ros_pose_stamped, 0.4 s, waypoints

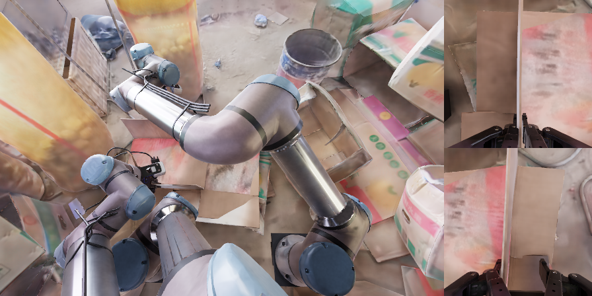R 563 275 229, -24 -7 -97, 97 -2 -24, 57. L 250 281 213, 11 -14 -98, 99 -5 12, 5. Camera 75 0 941, 43 2 -90, 2 -100 -2
right_pose: {position: {x: 0.5625, y: 0.2750, z: 0.2293}, orientation: {x: -0.704, y: -0.699, z: 0.110, w: 0.063}}
right_gripper: {position: 0.0570}
left_pose: {position: {x: 0.2496, y: 0.2808, z: 0.2134}, orientation: {x: 0.725, y: 0.682, z: -0.009, w: 0.090}}
left_gripper: {position: 0.0055}

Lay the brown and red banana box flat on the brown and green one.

right_pose: {position: {x: 0.6204, y: 0.2731, z: 0.1979}, orientation: {x: -0.713, y: -0.699, z: 0.009, w: -0.047}}
right_gripper: {position: 0.0579}
left_pose: {position: {x: 0.2496, y: 0.2806, z: 0.2133}, orientation: {x: 0.725, y: 0.682, z: -0.009, w: 0.090}}
left_gripper: {position: 0.0001}
